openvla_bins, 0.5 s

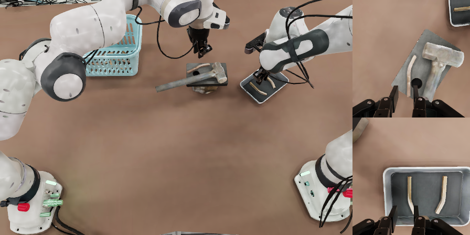R 361 -160 1172, 2 47 88, 78 -56 28, 28. L 89 -259 1110, 6 42 90, 53 76 -39, 28. Camera 1071, -1 -45 -89

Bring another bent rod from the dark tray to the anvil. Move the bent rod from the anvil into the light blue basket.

128 128 128 127 129 128 78 128 128 128 128 128 128 79
